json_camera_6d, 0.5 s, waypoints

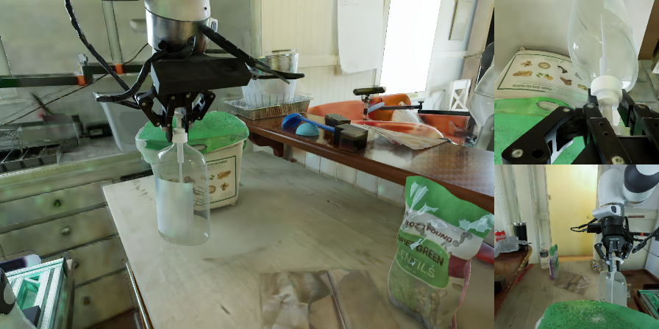R -134 -59 547, -17 72 67, -87 21 -45, 27. Camera 386, -3 -94 -35
{"arm": {"position": [-0.134, -0.059, 0.547], "rotation": [0.469, 0.659, -0.587, -0.866, 0.215, -0.451], "gripper": 0.027}}

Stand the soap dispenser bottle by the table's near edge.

{"arm": {"position": [-0.127, -0.034, 0.563], "rotation": [0.499, 0.648, -0.576, -0.854, 0.256, -0.452], "gripper": 0.000}}
